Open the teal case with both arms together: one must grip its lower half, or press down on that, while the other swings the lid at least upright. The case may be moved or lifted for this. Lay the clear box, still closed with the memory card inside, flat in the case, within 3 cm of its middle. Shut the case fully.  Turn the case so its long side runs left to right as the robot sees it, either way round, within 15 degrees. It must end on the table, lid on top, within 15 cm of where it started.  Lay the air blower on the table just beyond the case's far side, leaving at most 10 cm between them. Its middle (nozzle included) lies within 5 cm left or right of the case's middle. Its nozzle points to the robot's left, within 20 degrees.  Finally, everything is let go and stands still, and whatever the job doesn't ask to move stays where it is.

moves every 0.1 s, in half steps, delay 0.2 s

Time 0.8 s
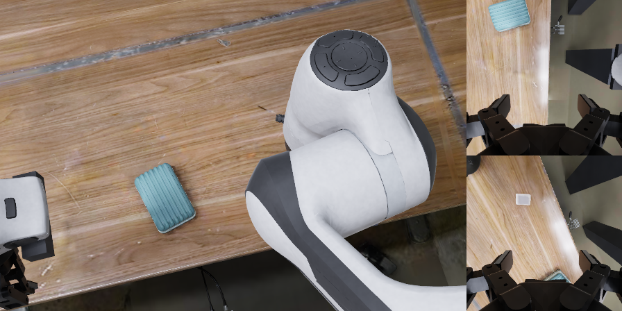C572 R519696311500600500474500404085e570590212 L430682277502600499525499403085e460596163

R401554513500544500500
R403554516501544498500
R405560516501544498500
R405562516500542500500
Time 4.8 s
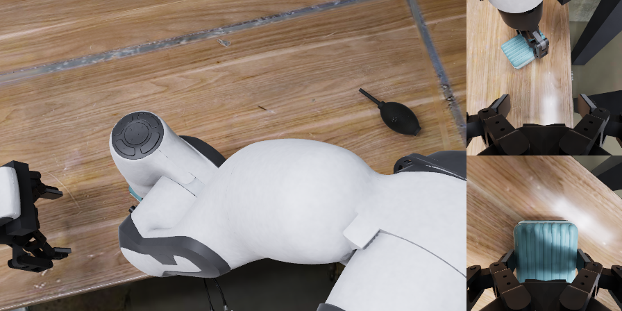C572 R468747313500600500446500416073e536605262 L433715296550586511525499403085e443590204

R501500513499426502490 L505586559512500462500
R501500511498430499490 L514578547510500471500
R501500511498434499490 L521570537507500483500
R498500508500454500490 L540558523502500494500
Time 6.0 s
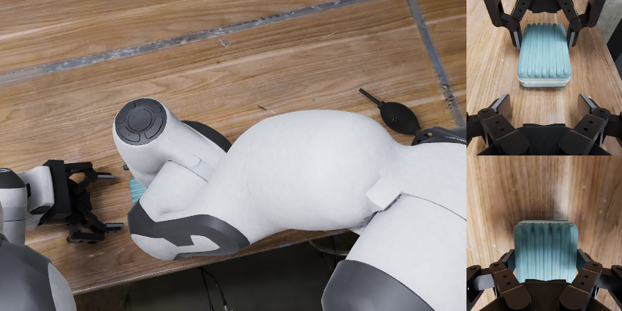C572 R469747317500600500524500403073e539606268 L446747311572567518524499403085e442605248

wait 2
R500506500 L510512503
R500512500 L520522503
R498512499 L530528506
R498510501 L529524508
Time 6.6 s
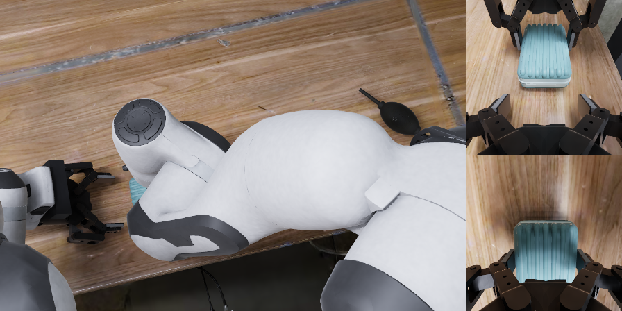C572 R469748316500600499524499403073e539606268 L447749311572567517524499403085e442606249

L524512510
L520508509
L511506507502500501460
L501504502500500500460
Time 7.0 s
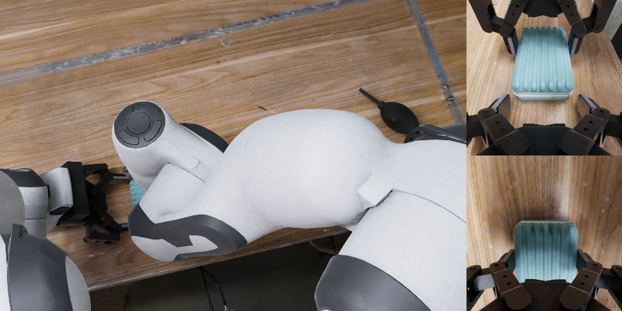C572 R468749316500600499524499403073e538607269 L453752312572567517524499403085e444608251

L498502501500500500460
L500502500500500500460
L500502500500500500460
L500502500500500500460
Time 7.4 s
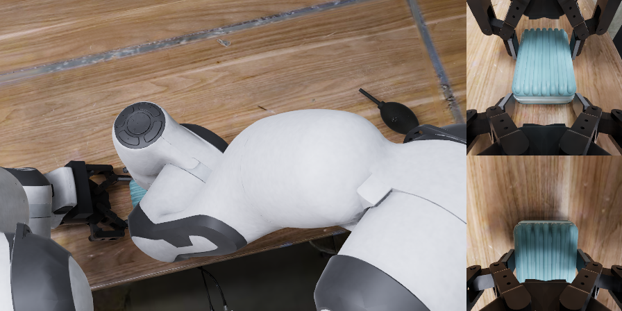C572 R468749316500600499524499403073e538607269 L453752312572567518524500403073e444608251

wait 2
R502496501506500502490
R502494501512498503490
R501488498523498506490
R501486496533500509490
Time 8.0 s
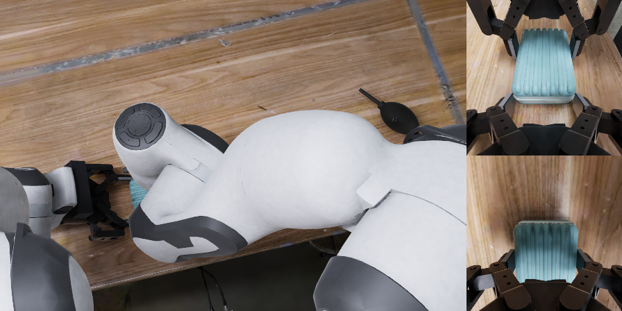C572 R468749317499600503524503403073e538606267 L453752313572567518524501403073e444608251

R502484492539500510490
R504484493541500511490
R504486493541500509490
R504486493541500511490
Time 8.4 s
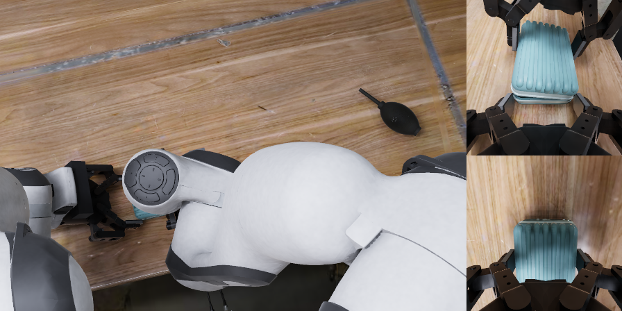C572 R469746316493596527524528407073e534604258 L453752312572567518524500403074e444608252

R504492493531500508490
R502494494523500506490e452514432
R501498496514502504514e465512452
R501502496504502501512
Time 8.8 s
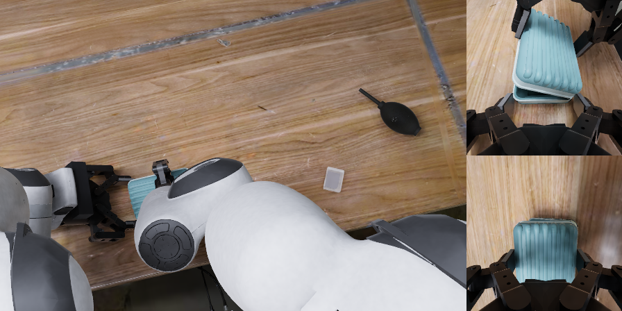C572 R469744315488587547522549415073e527604247 L453752312572567517524500403074e444608252

R502500499478500496512
R502498499467500491507e566476573
R506492502465500491500e574472573
R506494500460500487500e567482567
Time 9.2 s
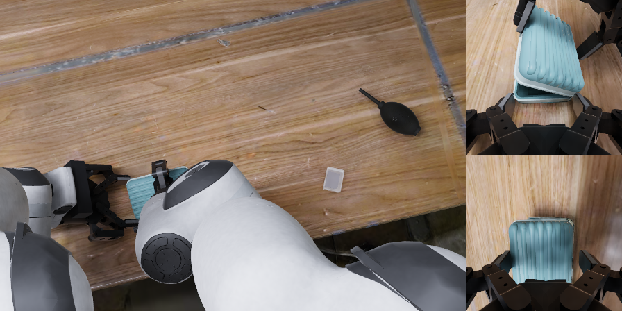C572 R468744315489590543521545413085e527604246 L453752313572567518524500403073e444608252

R502500494465498491500e545492549
R500504494456498488500e536502553
R500506494453500490500
R496508493455500490500
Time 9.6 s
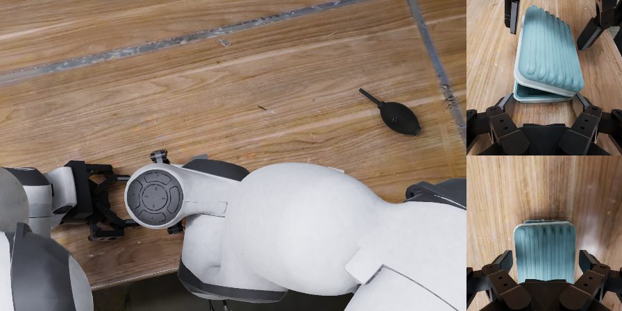C572 R469743315495598521524521405085e536602257 L453752313572567518524500403073e444608252

R494506484474500495500
R498500475488498497500
R504478468
R509464465
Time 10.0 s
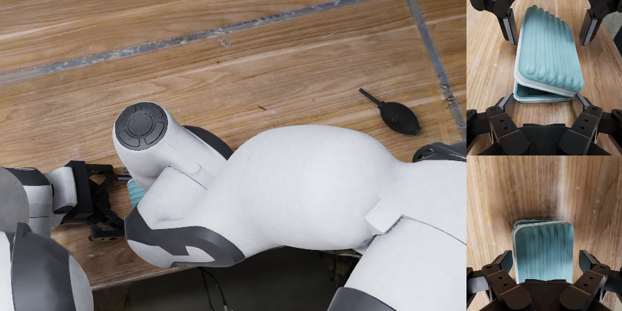C572 R469744314500600501524501403085e540603262 L453752313572567518524500403073e444608252

R512460456
R515464444
R517478434
R519488428
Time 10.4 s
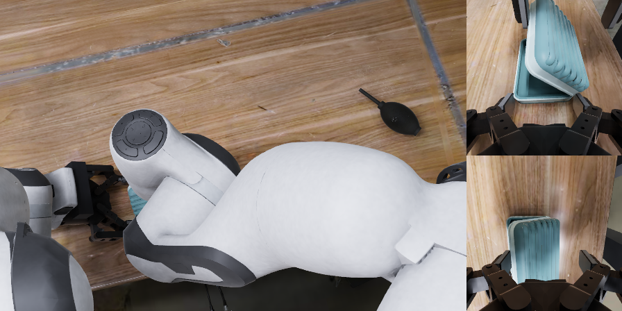C572 R471736307500600501525501403085e544598256 L453752312572567518524500403073e444608252

R516500438
R515508444
R509510467
R504506485
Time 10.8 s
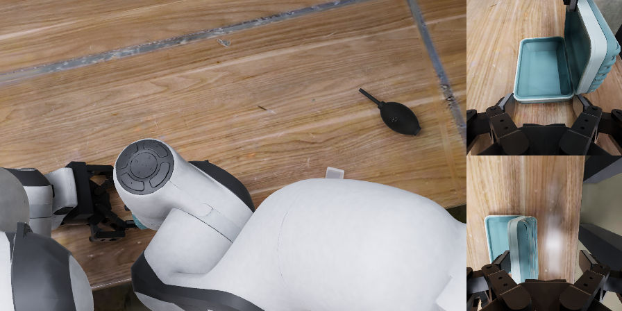C572 R474734296500600501525501403085e547595249 L453752312572567518524500403073e444608252

R503504490
R503504490
R503504490
R503504490
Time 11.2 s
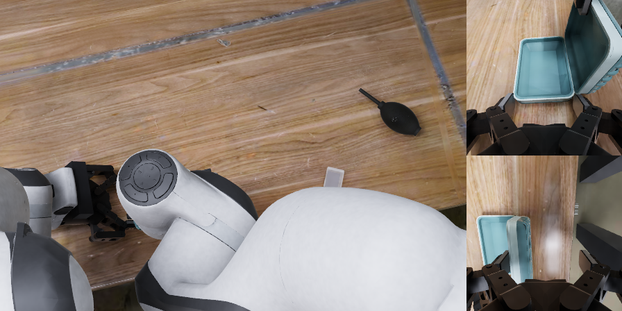C572 R474734295500600501525501403085e548594249 L453752312572567518524500403073e444608252

R502504492
R502504494
R501502496
R501502496
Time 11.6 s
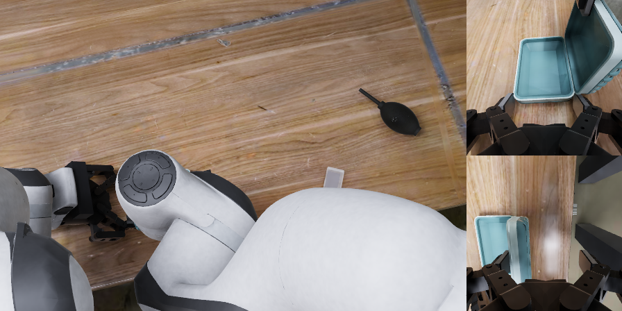C572 R474734294500600500525500403085e548594248 L453752312572567518524500403073e444608252

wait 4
R499482504
R500462508
R518456517500492500500
R537464524502484501500
R575490538501472502467
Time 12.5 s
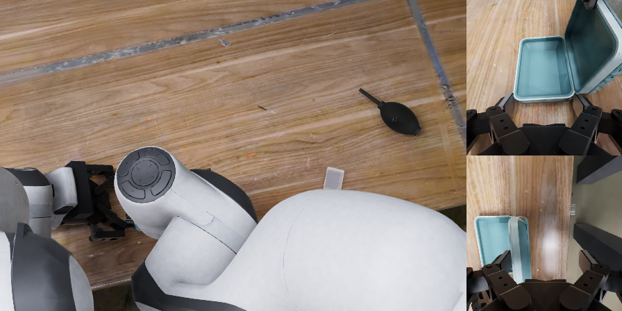C572 R475729295501600499527499404085e550593246 L453752313571568518525500403073e444608252

R597498548501460502467 L503500497
R610494554501456502470 L503500497
R608490553501454502479
R607492551501454502488
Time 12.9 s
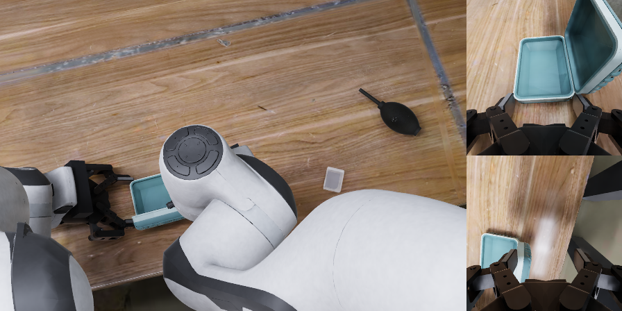C572 R494729302501600499552498414064e557590242 L453752313572568518524500403073e444608252

R610494554501454502500
R610494554503454503500
R610494554503454503500
R612496552502454501500
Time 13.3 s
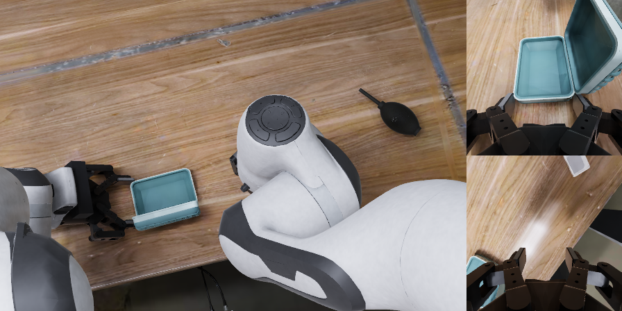C572 R517729311500600498578499438052e564589240 L453752312572567518524500403073e444608252

R612496552502454501500
R597520548502460501500
R582546540502468501500
R546562529504480501500
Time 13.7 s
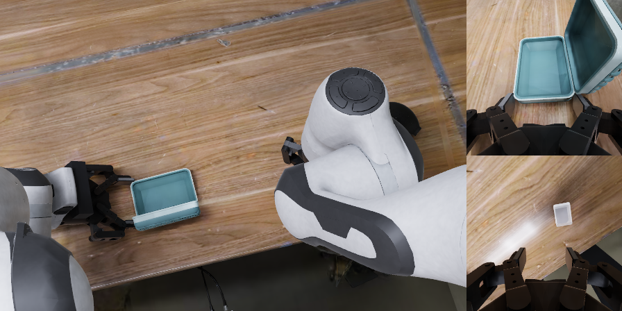C572 R539730320500600498594499466052e568589242 L453752312572567518524500403073e444608252

R523552523504490501500
R502520515
R501500513
R499490512
